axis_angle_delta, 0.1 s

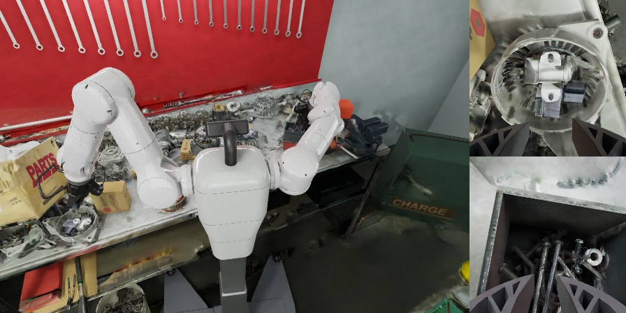R 562 -425 145, 22 37 -90, 96 -26 13, 17. L 146 559 171, 9 36 -93, -99 17 -3, 39. Camera -577 62 958, 76 -10 -65, -13 -99 0

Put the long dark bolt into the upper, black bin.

right position: -0.6 -1.3 3.4; rotation: -0.07 -0.99 -0.13 0.4; gripper: 4.0
left position: 0.0 0.0 0.0; gripper: 4.0
